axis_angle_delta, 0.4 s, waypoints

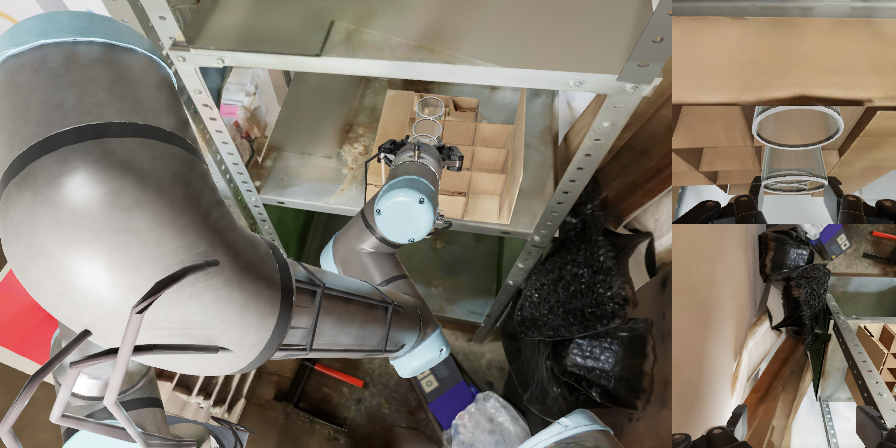R 376 -370 425, 50 0 -87, 0 100 0, 87. L 601 16 99, 82 -1 -57, 2 100 0, 53. Camera 72 -1 751, 46 19 -87, 20 -97 -11

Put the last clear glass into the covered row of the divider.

right gripper: 8.8
left position: 0.0 0.0 -0.5; rotation: 0.08 0.04 -1.00 0.4; gripper: 6.5
